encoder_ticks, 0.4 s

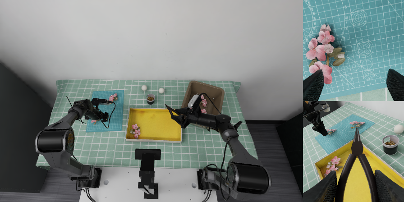R joints -4 75 -35 80 59 -103, 270 -133 207, 40 81 -43, 81 -53 -24, 46. L joints 4 94 -50 -10 41 18, 306 297 65, 16 -4 -99, -13 -99 2, 78. Camera -91 -25 926, 52 2 -86, 2 -100 -1
2004,2901,1651,2953,2716,879,46,2092,3120,1478,1937,2515,2257,78

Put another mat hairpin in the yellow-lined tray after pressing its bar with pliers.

2004,2901,1651,2953,2716,879,30,2168,3105,1483,1889,2493,2394,78
